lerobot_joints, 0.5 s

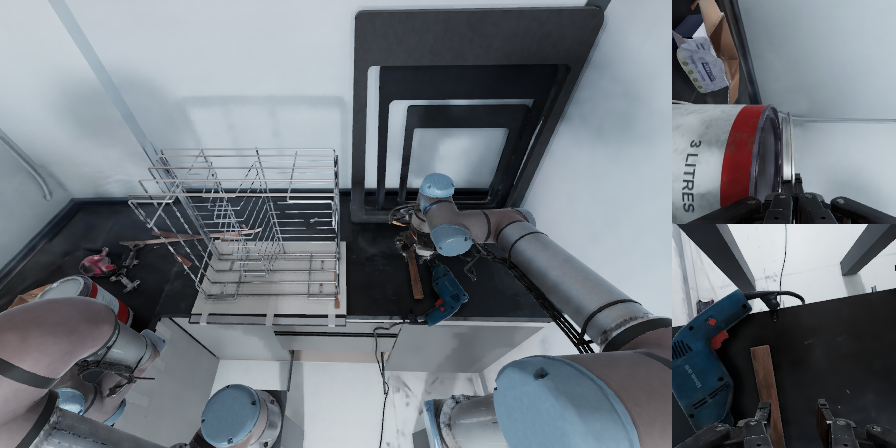R joints 95 -93 114 -110 -90 15, 430 -148 184, 0 0 -100, 17 99 0, 40. L joints 156 -65 136 -243 -115 94, 215 834 243, 77 63 -13, 10 9 99, 3. Camera -78 72 945, 65 3 -76, 3 -100 -2
{"right_j1.pos": 94.7, "right_j2.pos": -92.8, "right_j3.pos": 113.7, "right_j4.pos": -110.2, "right_j5.pos": -89.8, "right_j6.pos": 15.3, "right_grip.pos": 46, "left_j1.pos": 155.6, "left_j2.pos": -64.6, "left_j3.pos": 136.2, "left_j4.pos": -243.3, "left_j5.pos": -115.3, "left_j6.pos": 94.0, "left_grip.pos": 3}

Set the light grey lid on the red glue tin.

{"right_j1.pos": 94.7, "right_j2.pos": -92.8, "right_j3.pos": 113.7, "right_j4.pos": -110.2, "right_j5.pos": -89.8, "right_j6.pos": 15.3, "right_grip.pos": 45, "left_j1.pos": 155.7, "left_j2.pos": -62.6, "left_j3.pos": 136.1, "left_j4.pos": -245.6, "left_j5.pos": -115.4, "left_j6.pos": 93.7, "left_grip.pos": 0}
